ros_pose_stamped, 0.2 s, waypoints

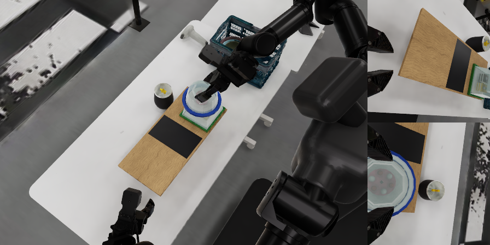R 464 -132 260, 54 8 -84, 14 -99 0, 76. L 413 322 158, 22 -67 -71, -95 -31 0, 30. Camera 91 552 1332, 28 -42 -86, -83 -55 0
right_pose: {position: {x: 0.4644, y: -0.1316, z: 0.2604}, orientation: {x: -0.957, y: -0.069, z: -0.281, w: 0.022}}
right_gripper: {position: 0.0762}
left_pose: {position: {x: 0.4129, y: 0.3218, z: 0.1579}, orientation: {x: 0.747, y: -0.545, z: 0.309, w: 0.223}}
left_gripper: {position: 0.0297}

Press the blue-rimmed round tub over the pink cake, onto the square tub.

right_pose: {position: {x: 0.4599, y: -0.1406, z: 0.2439}, orientation: {x: -0.959, y: -0.067, z: -0.276, w: 0.023}}
right_gripper: {position: 0.0354}
left_pose: {position: {x: 0.4129, y: 0.3217, z: 0.1580}, orientation: {x: 0.747, y: -0.545, z: 0.309, w: 0.223}}
